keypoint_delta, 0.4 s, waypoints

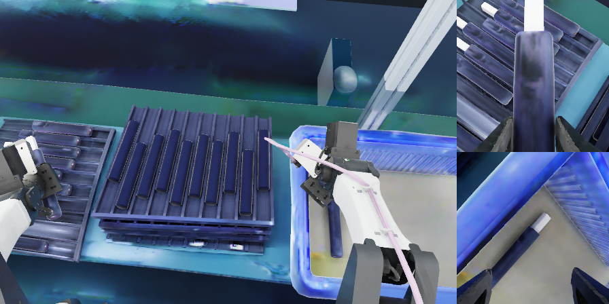R 242 809 347, 14 92 36, 68 -36 64, 61. L -419 817 348, -24 78 58, 89 -6 45, 30. Camera 1051, 2 89 46, 100 -2 0

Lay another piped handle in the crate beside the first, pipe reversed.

R451485481494491542438452569 L568463501564501486614499535
